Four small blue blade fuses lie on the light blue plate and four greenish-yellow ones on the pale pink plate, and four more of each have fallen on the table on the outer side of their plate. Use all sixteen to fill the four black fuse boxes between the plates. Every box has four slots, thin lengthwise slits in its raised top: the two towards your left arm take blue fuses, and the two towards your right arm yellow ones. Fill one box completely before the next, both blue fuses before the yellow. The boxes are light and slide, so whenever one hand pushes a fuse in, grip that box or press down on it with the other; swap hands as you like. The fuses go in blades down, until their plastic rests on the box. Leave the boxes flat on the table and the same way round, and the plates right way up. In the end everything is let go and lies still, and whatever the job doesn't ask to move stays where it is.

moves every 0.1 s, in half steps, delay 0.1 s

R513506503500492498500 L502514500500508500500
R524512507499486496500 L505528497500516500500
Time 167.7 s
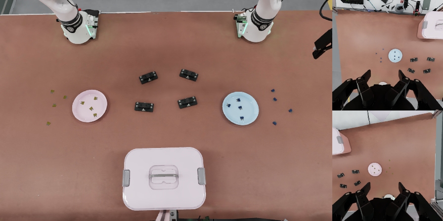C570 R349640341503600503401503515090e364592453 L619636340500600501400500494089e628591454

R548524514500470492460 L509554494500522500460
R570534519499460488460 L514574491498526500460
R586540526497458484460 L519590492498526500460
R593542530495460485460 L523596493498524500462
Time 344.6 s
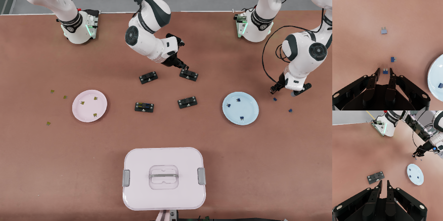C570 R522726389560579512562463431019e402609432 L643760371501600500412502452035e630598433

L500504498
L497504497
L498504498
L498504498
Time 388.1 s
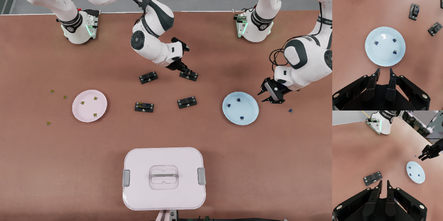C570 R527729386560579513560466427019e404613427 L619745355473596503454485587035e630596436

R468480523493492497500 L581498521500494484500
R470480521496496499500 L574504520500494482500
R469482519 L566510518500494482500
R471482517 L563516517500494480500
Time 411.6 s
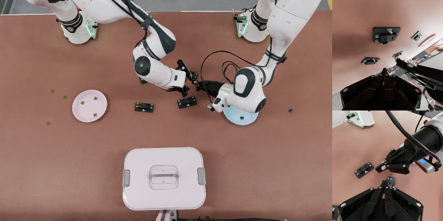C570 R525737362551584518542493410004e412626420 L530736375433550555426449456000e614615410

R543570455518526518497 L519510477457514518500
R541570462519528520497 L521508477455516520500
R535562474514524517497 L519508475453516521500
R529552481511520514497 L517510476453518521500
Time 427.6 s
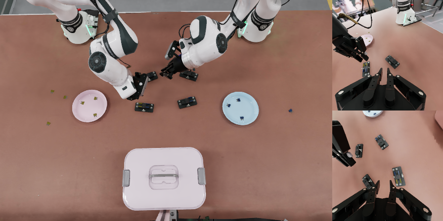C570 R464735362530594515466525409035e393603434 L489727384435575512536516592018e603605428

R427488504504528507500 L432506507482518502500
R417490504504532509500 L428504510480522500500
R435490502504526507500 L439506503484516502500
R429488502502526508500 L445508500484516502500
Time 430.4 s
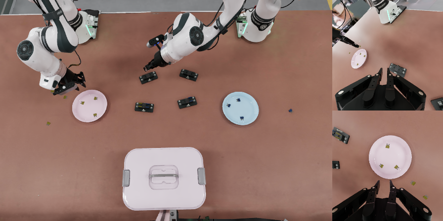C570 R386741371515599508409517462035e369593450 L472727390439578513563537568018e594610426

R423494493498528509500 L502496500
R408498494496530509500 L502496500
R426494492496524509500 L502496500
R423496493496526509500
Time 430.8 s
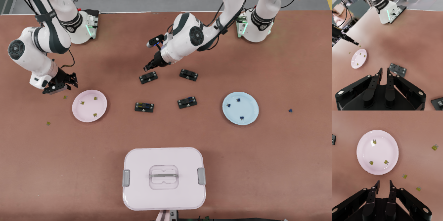C570 R373743373513599507405514473035e366592450 L472727390439578513563537568018e594610426

R420498491496528509500
R408500492496530509500
R424498490497524507500
R420502489498526509500
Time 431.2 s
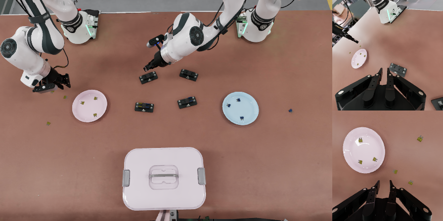C570 R362745375511599505402512484035e364592450 L472727389439578513563537568018e594610426

R415508488496528509500 L502496502
R405514488496532511500 L502496502
R402522491497534513500 L502496502
R408526490499534513500 L502496502
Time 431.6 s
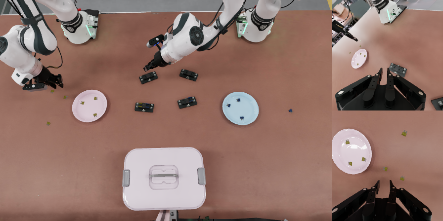C570 R352746376510600502401510496035e363593450 L472727389439578513563537568018e594610426

R419528487499530515500
R435526484501524512500
R447526481501524512500
R452524480501524512500
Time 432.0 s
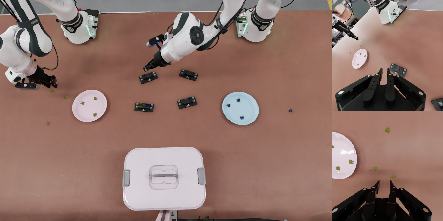C570 R345749377507600501400507507035e362593448 L472726389439578512562538569018e594610427

R456522479500524510500 L502502502
R458520479500522510500 L502502502
R458518479498522511500 L503502503
R464514477498518509500 L503502503
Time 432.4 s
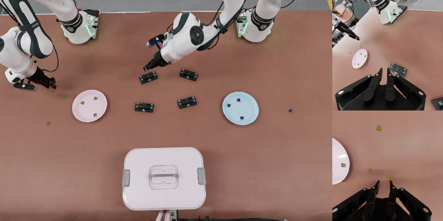C570 R341751378504600501401504516035e362594445 L472726389439578512562538569018e594610427

R468516476498518509500 L503502503
R470520478500518508500 L502502502
R473518479499518506500 L502502502
R477516479499514506500 L502502502
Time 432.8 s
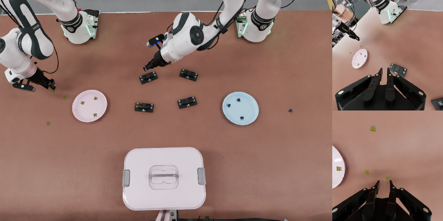C570 R340753377503600500402503521035e362595443 L472726389439578512562538569018e594610427

R479510478499512504500 L502502502
R480506476499510504500 L502502502
R482504475499510504500 L502502502
R482504475499510504500 L502502502
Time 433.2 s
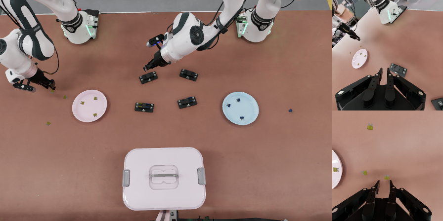C570 R339754378502600501403502522035e363595442 L472726389439578512562538569018e594610427

R482504475499510504500
R482504475499508504500
R482504475499508504500
R482504475499508504500
R482504475499508504500
R482504475499508504500
R482504475499508504500
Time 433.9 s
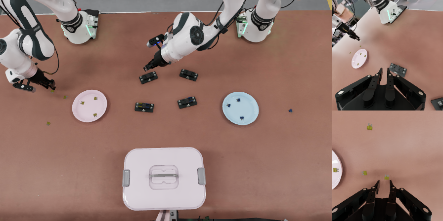C570 R339754378502600500403502523035e363595441 L472726390439578512562538569018e594610427

R482504475499506504500
R485504479
R491504486
R496504491
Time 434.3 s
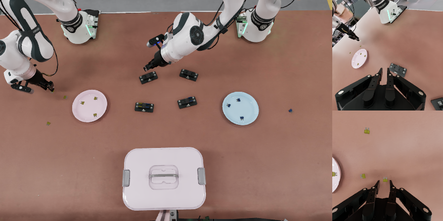C570 R337754376500600500403500526035e363596440 L472726390439578512562538569018e594610427

R498502492
R501500494
R503498495
R503498495
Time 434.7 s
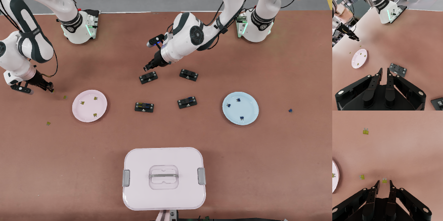C570 R337755375500600500403500526035e363596439 L472726390439578512562538569018e594610427

R503498495
R503498495
R503498495
R503498495
R503498497
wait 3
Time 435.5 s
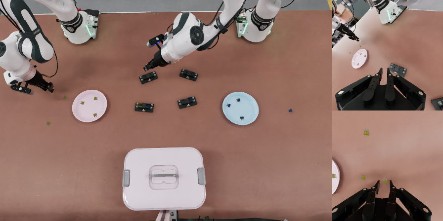C570 R337754375500600500403500526035e363596439 L472726390439578513562538568018e594610427

hold
R500512500
R500520500
R500528498500496500500
R502526498500494500500
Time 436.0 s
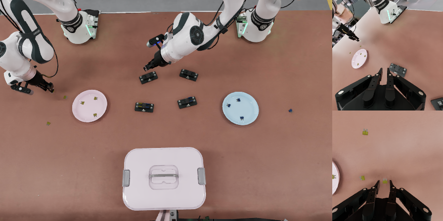C570 R337755375500600500404500528035e364596438 L472726390439578513562538568018e594610427

R499526496500494500500
R497522497500494500500
R495518497500494498500
R496516499500494498500
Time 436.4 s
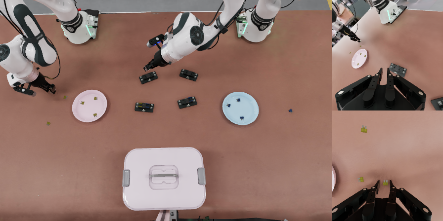C570 R338759375500600500404499527035e365598434 L472726389439578513562537569018e594610427

R494512499
R494508499
R496506499
R496506499
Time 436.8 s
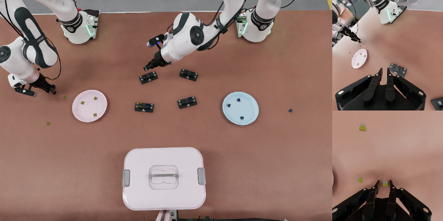C570 R338760375500600501404499527035e365599432 L472726389439578513562537569018e594610427

R496506499
R496506499
R496506499
R496506499
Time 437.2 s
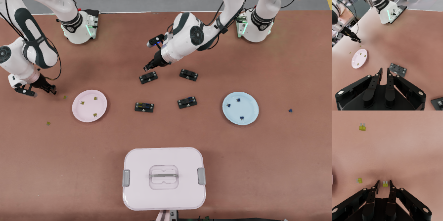C570 R338761375500600501404500527035e365599432 L472726389439578513562537569018e594610427

R496506499
R496506499
R496506499
R496504499
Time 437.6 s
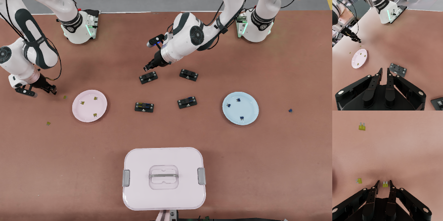C570 R338761375500600500404500527035e365599431 L472726389439578513562537569018e594610427

R496504499
R496504499
R496504499
R496504499
R496504501
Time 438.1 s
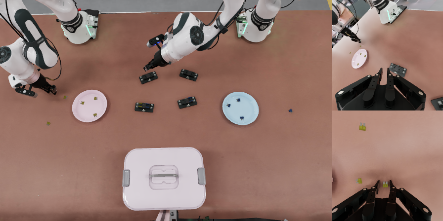C570 R338761374500600500404500526035e365599431 L472726389439578513563538568018e594610427

R496504501
R496504501
R498504500
R498504500
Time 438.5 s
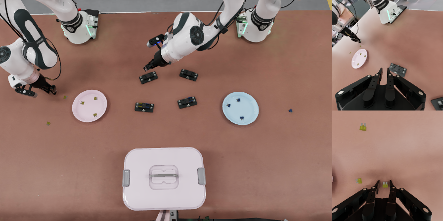C570 R337761374500600500403500526035e365600431 L472726390439578513563538568018e594610427

R498504500
R498504500
R498502500500498500465
R498502502500498500465
R498502502500498500466
R500500500500500500483
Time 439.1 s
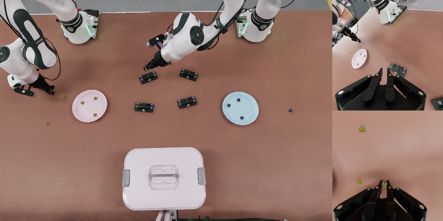C570 R337761374500600499403500526017e364599431 L472726389439578513563538568018e595610427

R500500500500500500484
R500500500500500500484
hold
R502486500
R504472501
R521448501505504495490
R538426504512506489490
R577404507519510483490
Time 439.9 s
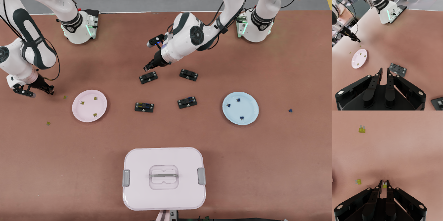C570 R337760374500600501404500527017e364599433 L472726389439578513563538568018e595610427

R605390509522514479490
R616400513520514481490
R610416516519512483490
R603432520518510488490
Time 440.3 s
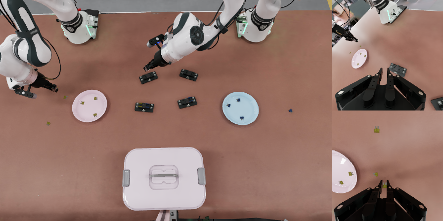C570 R350749373511599511406507533017e365595441 L472726389439578513563537568018e595610427

R576452520514508491490
R578460517514508491490
R585460516516510490490
R598458515518512488490
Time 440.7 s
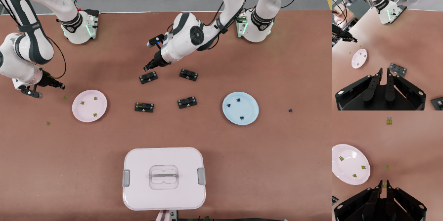C570 R363743374517597519407509536017e366594444 L472726389439578513562537568018e595610427

R583462512514510491490
R585464512514510491490
R587466513516512490490
R596466515520514489490
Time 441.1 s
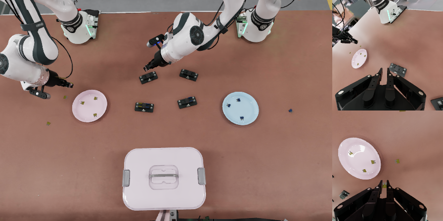C570 R374741375522595524409511539017e367594444 L472726389439578513563537568018e595610427

R579472513517510492490
R578476511519510492490
R582482510521510491490
R592484510523512491490
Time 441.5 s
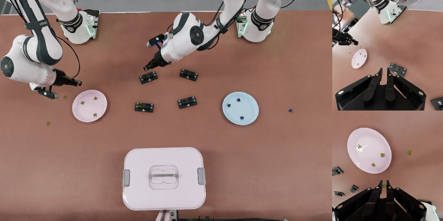C570 R388737376530591530412514545017e369595443 L472726390439578513563537568018e595610427

R574488508520508496490
R577490507520508496490
R582488510521508495490
R592486510523510493490
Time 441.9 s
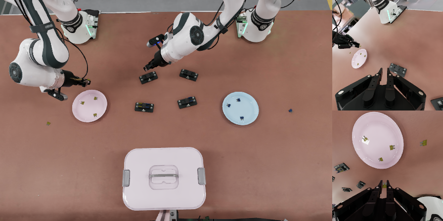C570 R400736377535587536414515549017e372596440 L472726390439578513563537568018e595610427

R574486508520508496490
R576488508521508495490
R582488510523508495490
R592486510525510492490
